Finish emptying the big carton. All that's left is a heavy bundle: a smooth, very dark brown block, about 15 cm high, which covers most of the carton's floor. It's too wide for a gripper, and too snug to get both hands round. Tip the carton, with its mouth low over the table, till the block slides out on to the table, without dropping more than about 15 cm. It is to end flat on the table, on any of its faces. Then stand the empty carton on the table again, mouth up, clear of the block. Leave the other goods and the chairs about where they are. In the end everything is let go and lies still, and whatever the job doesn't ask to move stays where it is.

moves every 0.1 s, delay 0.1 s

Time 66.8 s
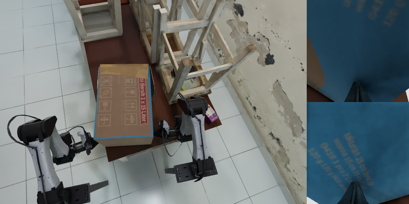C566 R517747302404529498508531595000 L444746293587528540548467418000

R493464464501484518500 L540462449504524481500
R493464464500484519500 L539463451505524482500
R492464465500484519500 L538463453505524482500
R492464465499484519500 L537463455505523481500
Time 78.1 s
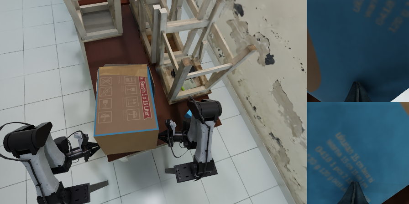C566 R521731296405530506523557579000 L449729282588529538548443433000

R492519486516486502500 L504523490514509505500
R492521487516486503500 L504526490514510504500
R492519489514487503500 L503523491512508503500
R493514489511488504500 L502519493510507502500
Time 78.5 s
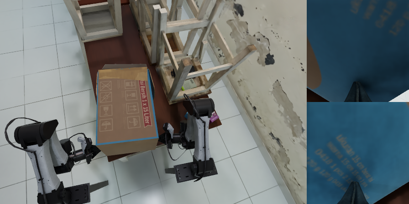C566 R521741295406534504521546586000 L449739281587532536548454425000

R493509490509489504500 L501514495508505501500
R493507492507491504500 L501510497506505500500
R493503491504492505500 L501506496504504499500
R496500493502495505500 L499503496502501498500
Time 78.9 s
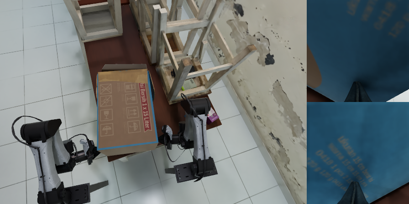C566 R521746294407536502518539590000 L449744280587534535548461421000

R499497494501497504500 L496502496500498498500
R502496496500499504500 L493501496499496498500
R504496497499501503500 L490501498499494498500
R506498498498503503500 L488501498498493498500
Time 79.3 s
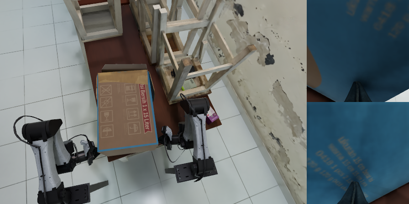C566 R521746294407535502516538591000 L448745280587534536548462421000

R507499498498504502500 L489501498498493499500
R506500499498504501500 L490501499498494499500
R505499500499503500500 L492501499498495500500
R504499501 L492502499497495500500
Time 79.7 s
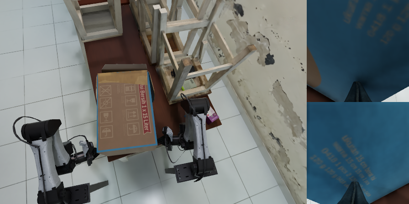C566 R521746293406534503516538591000 L448744279587533537548462421000

R504500500498503500500 L492502499497495500500
R504500500498503500500 L492502499497495500500
R503500500 L493502499497496500500
L496502499498497500500
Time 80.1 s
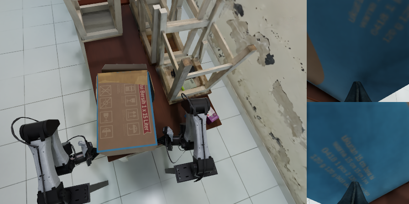C566 R522746293406534504518538591000 L446744279586533540551461423000

L498502498
L500502498
hold
L499500502
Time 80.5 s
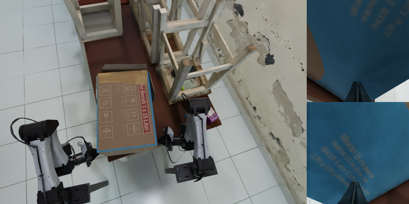C566 R522746293406534504518539590000 L446745279585533540551460424000

hold
hold
hold
R500497510499503499500 L497498512498498501500
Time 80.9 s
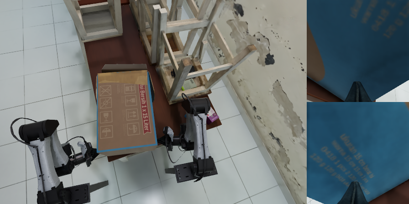C566 R522746293406534504519540590000 L446745279585533540551460424000

R500494521498506499500 L494495523497496501500
R499490534498508499500 L491491536497494501500
R498486546499510498500 L489487548497493501500
R497484556501512497500 L489487553497492500500
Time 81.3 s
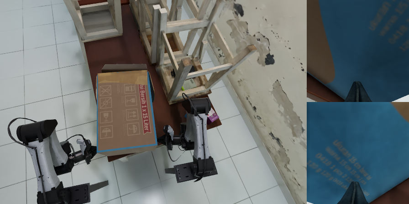C566 R522744297406533507522545587000 L443743286583534545556459428000

R498490545500510497500 L494491538496494499500
R498492543498510498500 L495492536494494498500
R497492545497511498500 L495491539494493498500
R496488553499512498500 L493486549496492499500
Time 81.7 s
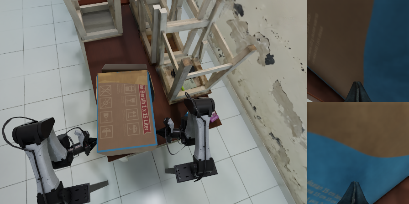C566 R522741308407534514530547583000 L441741295580535548560453435000

R496488544500510498500 L494486543499494500500
R496488545499510499500 L495486542499494499500
R495488546498510500500 L495486543498493497500
R494485553499511501500 L494484552499492497500
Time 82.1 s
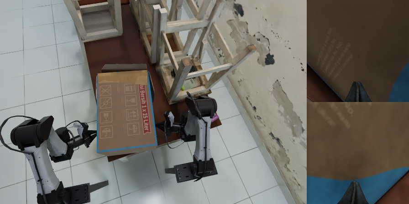C566 R521739318408533521537550578000 L439739307577535553563450440000

R494486545501509500500 L496483544500493498500
R493485543500510501500 L496482543500493498500
R493485542500510501500 L497481542500493497500
R492483545501510502500 L496480545502493497500
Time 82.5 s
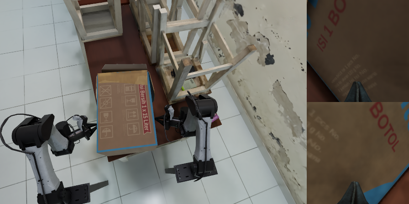C566 R520737327409532527541555573000 L438738317575534557565446446000

R493481544503509502500 L497480543503493497500
R494481539504508501500 L498481536503494498500
R494482535505508501500 L499483532503495498500
R494482533506507501500 L499483530504496499500
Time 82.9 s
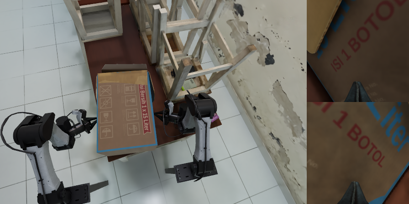C566 R519736334410531531544559568000 L437736325573532561566442452000

R494481531507506501500 L499483528505496499500
R494481531508506501500 L500485525505497500500
R494481530508506501500 L501485524506497500500
R494481529509506501500 L501485525506497500500
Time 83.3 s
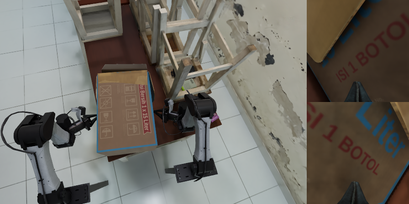C566 R519736337411531533545561565000 L436735328572531562566440455000

R494481529509506501500 L501485525507497500500
R495482526509505501500 L501487521507498501500
R495484523509504500500 L501489518507498501500
R496485521509503500500 L501490515506499502500
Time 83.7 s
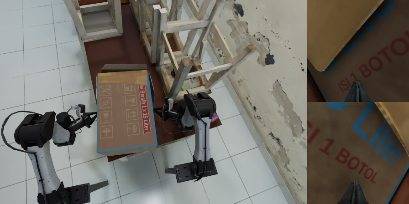C566 R518734340411529535546562564000 L436733331571530564566439456000

R496486520509503500500 L502491514506499502500
R496486520509503499500 L502491514506500502500
R496486519509503499500 L502492513506500502500
R496488516508503499500 L501492511506500502500
